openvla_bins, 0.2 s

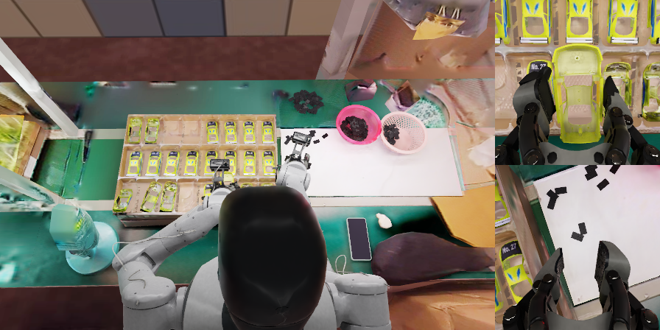R 209 -31 1242, 23 -33 91, 95 30 -14, 40. L -78 73 1175, 1 -23 97, 100 -2 -2, 57. Camera 1281, 1 -39 -92

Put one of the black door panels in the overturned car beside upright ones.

129 133 164 98 126 171 83 128 136 144 117 126 129 33
